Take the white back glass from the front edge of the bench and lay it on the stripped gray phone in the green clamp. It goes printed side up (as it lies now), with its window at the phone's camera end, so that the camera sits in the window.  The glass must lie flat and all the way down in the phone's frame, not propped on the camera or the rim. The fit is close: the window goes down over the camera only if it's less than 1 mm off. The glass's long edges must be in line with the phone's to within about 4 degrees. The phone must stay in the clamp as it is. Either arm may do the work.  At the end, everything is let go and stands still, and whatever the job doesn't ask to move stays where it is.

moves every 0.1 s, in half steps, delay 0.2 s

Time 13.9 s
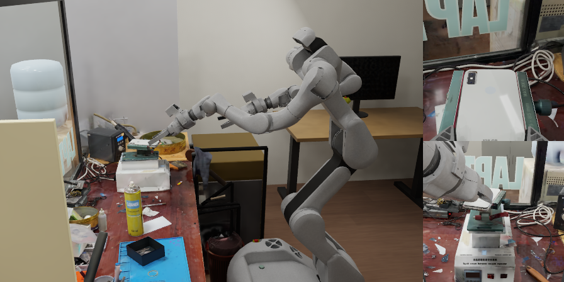C520 R511661749407536491489498599119e673610744 L426678731419557516519499598060e550630652

hold
L500500500500500500514
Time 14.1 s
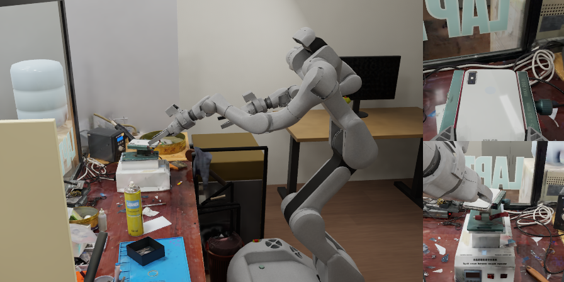C520 R511661749407536491489498599119e673610744 L426678731419557516519499598060e550630652

L500500500500500500510
L500500500500500500505
hold
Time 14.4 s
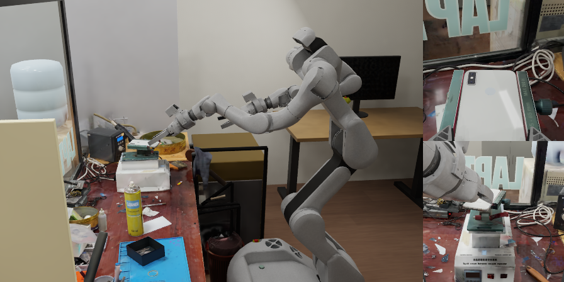C520 R511661749407536491489498599119e673610744 L426678731419557516519499598067e550630652

hold
hold
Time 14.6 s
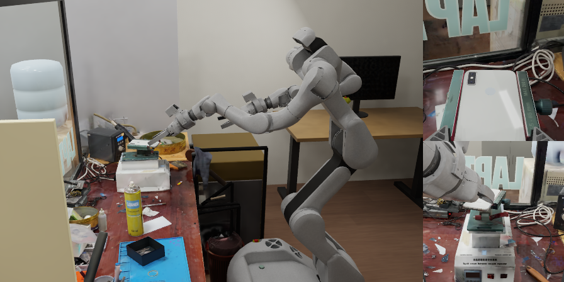C520 R511661749407536491489498599119e673610744 L426678731419557516519499598070e550630652

L504490498500500500507
L508480499500500500507
L528470494500498497518
L545464492500496497515
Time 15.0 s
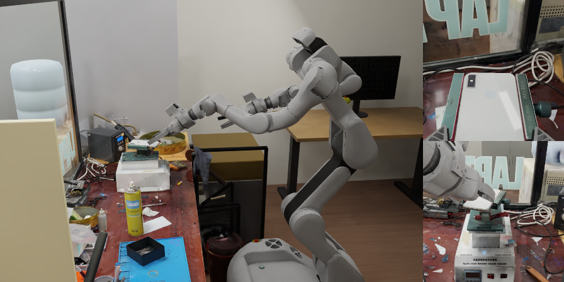C520 R511661749407536491489498599119e673610744 L426676731419556516520500598073e550630652

L551460497500498497522
L551464497500498497516e522522502
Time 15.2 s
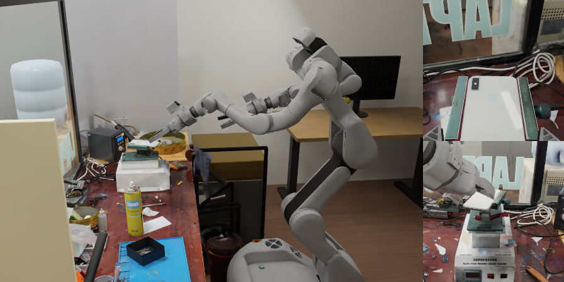C520 R511661749407536491489498599119e673610744 L429672730419557515518500598085e551632652

L531480499500498500509
L512496501
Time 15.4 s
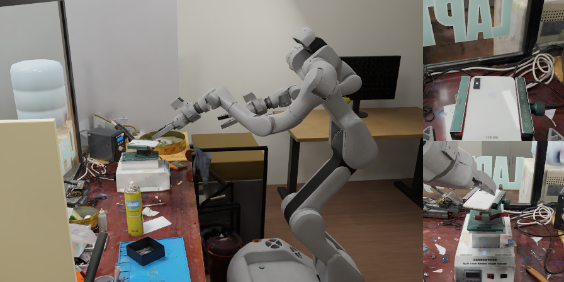C520 R511661749407536491489498599119e673610744 L434668729419557514517500599099e554634653

L502504497
hold
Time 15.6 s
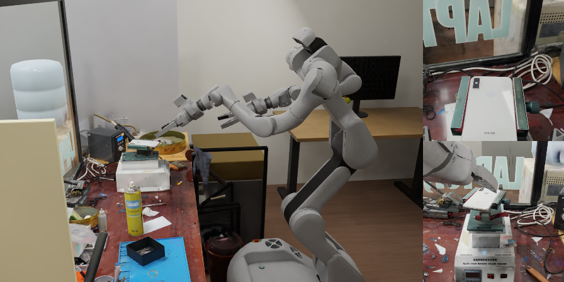C520 R511661749407536491489498599119e673610744 L436666730419557514517500599103e555635653

hold
hold
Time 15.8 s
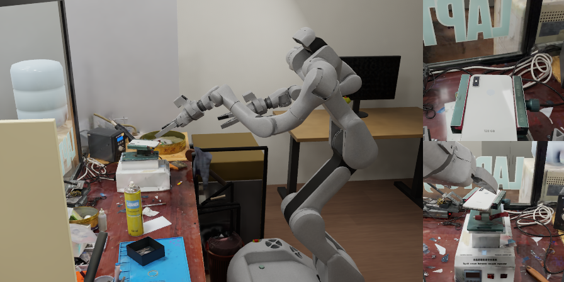C520 R511661749407536491489498599119e673610744 L436667730419557514517500599104e555635653

hold
hold
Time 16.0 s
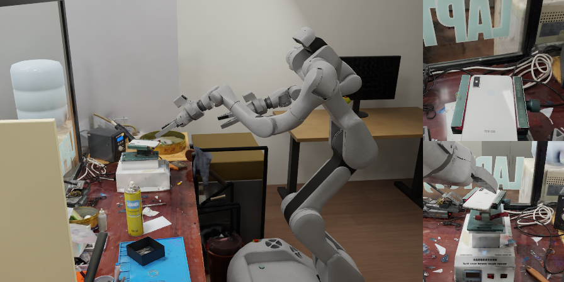C520 R511661749407536491489498599119e673610744 L437666729419557514517500599104e555635653

hold
hold
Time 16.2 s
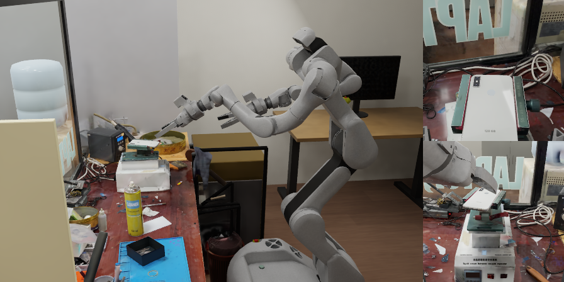C520 R511661749407536491489498599119e673610744 L437666729419557514517500599104e555635653

hold
hold
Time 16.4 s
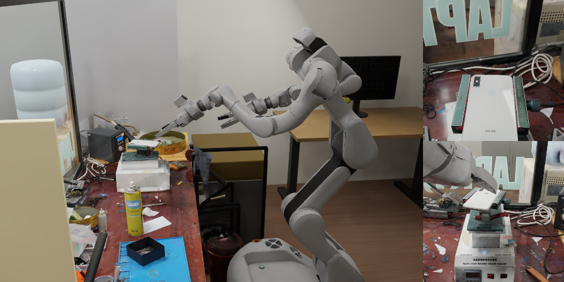C520 R511661749407536491489498599119e673610744 L437666729419557514517500599104e555635653

hold
hold
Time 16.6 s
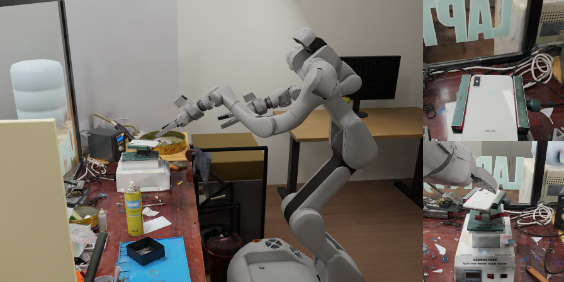C520 R511661749407536491489498599119e673610744 L437666729419557514517500599104e555635653

hold
hold
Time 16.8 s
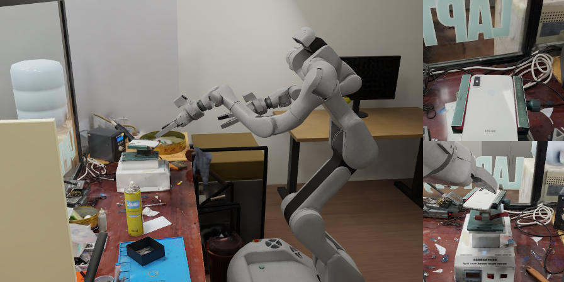C520 R511661749407536491489498599119e673610744 L437666729419557514517500599104e555635653

done
